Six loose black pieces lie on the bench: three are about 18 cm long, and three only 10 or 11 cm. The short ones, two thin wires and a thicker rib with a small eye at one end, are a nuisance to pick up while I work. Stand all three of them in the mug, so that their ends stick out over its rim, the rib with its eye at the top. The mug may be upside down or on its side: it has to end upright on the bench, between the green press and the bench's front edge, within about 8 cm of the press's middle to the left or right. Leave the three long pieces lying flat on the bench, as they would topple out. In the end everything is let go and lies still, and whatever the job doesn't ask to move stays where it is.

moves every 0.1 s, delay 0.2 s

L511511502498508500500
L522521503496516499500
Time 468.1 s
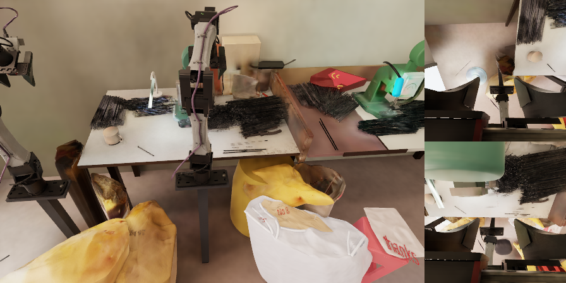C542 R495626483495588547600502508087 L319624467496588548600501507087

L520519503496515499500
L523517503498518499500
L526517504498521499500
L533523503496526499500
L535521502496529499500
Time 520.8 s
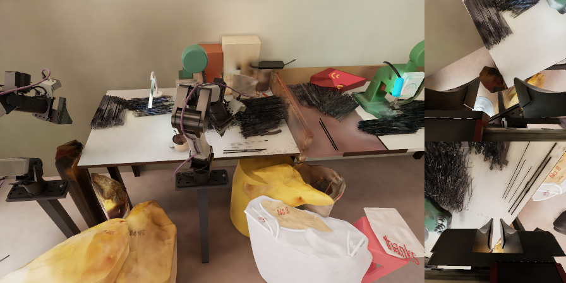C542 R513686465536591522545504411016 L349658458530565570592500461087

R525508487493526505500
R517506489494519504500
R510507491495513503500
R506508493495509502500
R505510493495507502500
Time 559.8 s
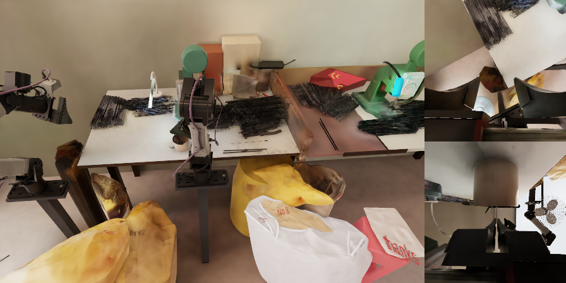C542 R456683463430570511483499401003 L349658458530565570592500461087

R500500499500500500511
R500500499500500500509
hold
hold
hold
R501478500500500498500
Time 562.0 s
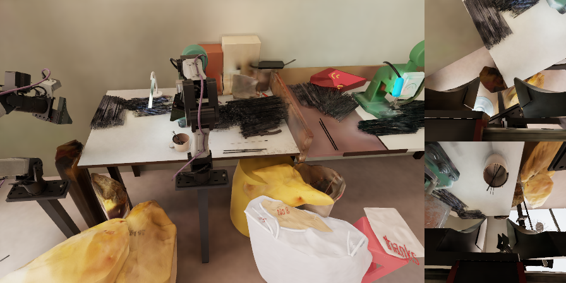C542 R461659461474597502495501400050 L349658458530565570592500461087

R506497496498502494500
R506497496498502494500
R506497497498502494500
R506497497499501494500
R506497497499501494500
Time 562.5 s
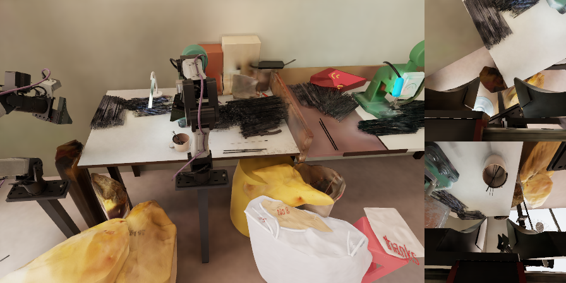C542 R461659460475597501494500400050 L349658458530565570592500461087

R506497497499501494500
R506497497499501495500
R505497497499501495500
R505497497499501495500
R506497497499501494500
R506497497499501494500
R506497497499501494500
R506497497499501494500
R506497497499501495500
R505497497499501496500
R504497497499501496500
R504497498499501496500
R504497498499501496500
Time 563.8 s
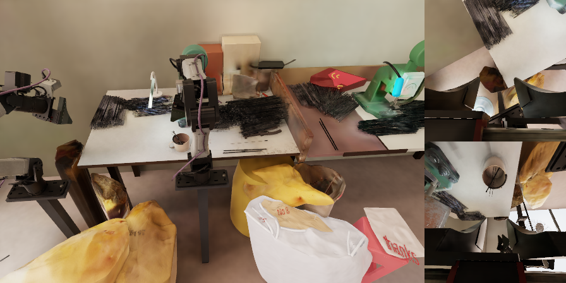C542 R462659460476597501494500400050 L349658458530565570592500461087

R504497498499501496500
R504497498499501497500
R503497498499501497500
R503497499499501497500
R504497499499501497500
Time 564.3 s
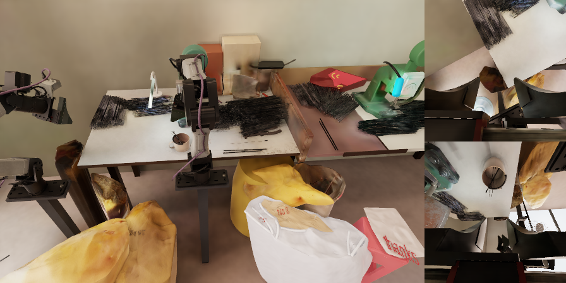C542 R462659460477597501494499400050 L349658458530565570592500461087

R504497499499501496500
R504498499499501496500
R504498499499501496500
R503498498499501497500
R503498498499501497500
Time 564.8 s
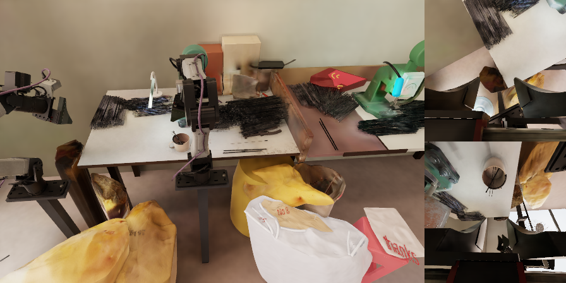C542 R462659460477597501494499400050 L349658458530565570592500461087

R503498498499501497500
R503498498499501497500
R504498498499501497500
done
